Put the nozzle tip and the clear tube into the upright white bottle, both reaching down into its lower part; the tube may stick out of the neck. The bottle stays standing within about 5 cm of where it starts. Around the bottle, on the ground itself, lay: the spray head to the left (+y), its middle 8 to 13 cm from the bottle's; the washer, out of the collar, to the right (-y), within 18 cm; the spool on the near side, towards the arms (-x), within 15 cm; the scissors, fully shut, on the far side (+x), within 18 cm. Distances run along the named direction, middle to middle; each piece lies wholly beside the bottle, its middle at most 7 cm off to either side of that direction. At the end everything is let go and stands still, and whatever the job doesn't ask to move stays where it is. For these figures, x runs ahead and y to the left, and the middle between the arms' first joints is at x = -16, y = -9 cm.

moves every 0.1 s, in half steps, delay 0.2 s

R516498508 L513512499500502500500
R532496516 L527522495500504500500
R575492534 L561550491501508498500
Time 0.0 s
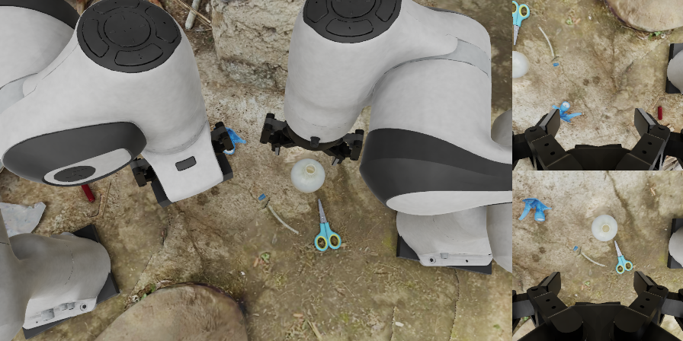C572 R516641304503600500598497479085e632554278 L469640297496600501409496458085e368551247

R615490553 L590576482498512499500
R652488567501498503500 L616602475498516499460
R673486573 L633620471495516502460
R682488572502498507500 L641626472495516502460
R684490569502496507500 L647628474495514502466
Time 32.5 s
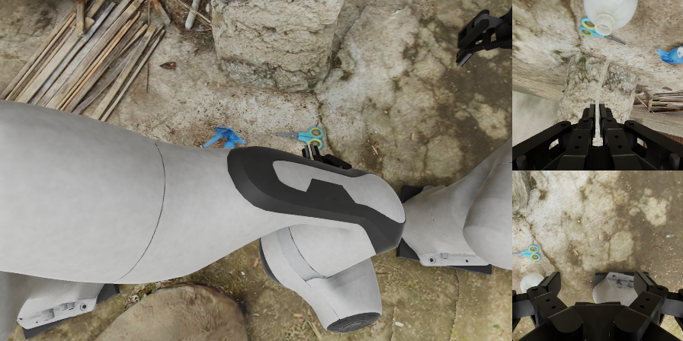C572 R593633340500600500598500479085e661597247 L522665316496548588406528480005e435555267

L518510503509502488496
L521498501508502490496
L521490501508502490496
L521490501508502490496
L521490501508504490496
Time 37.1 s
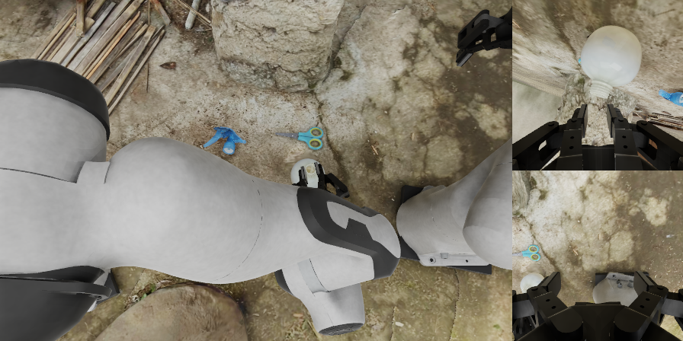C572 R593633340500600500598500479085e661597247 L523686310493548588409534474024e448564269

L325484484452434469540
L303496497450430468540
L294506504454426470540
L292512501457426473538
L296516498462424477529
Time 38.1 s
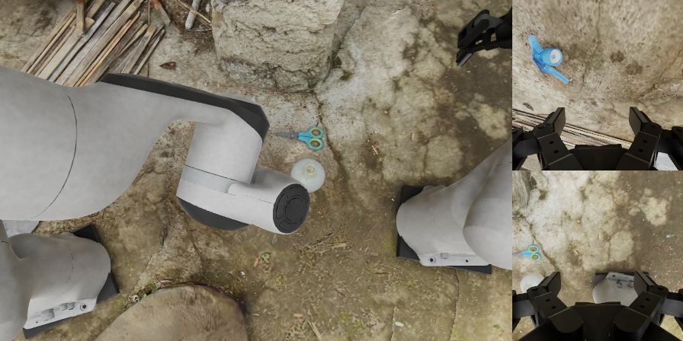C572 R593633340500600500598500479085e661597247 L459690311450582528479520404074e417548269

L320524495474428497500
L326526492475428499500
L329530489476428502500
L331534488476428506500
L339542485478434509500
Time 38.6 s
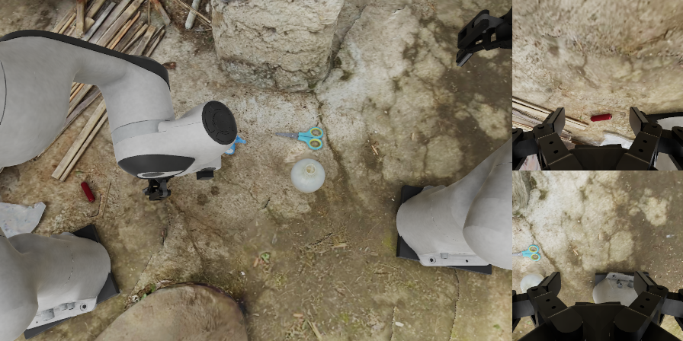C572 R593633340500600500598500479085e661597247 L428694312442581494521508403074e409547272

L349550480479442511500
L386554481484458509500
L415556483487474506500
L456544492494488500500
L484530498
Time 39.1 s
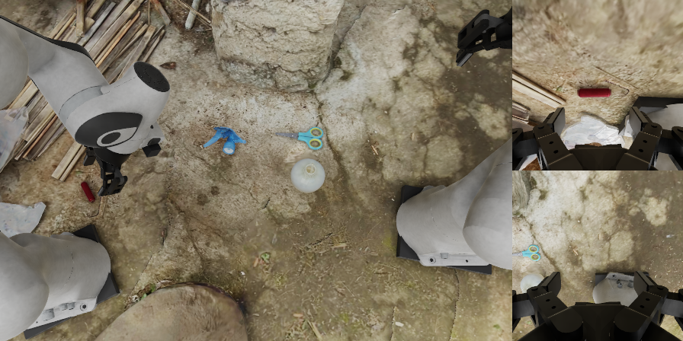C572 R593633340500600500598500479085e661597247 L399702309443574464555501416074e408549282

L499518504
L504510508
L505508508
L504508508
L502506505
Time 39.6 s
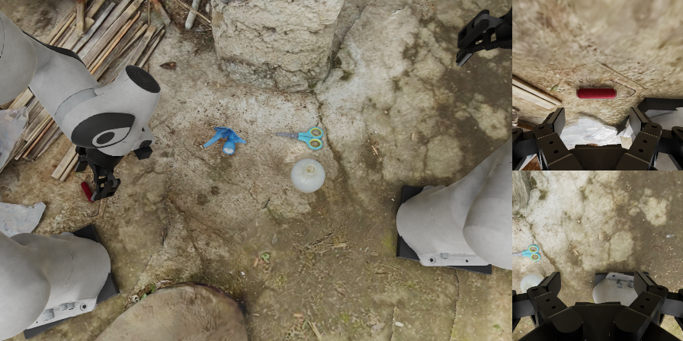C572 R593633340500600500598500479085e661597247 L398704309443573462556500417074e410550286

L499504502
hold
hold
L501502496
L502502494
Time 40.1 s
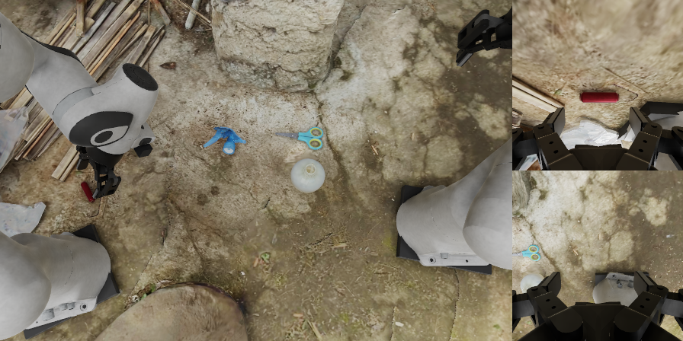C572 R593633340500600500598500479085e661597247 L398704310445575463556500417074e409550286

L501500496
L500500496
hold
hold
hold
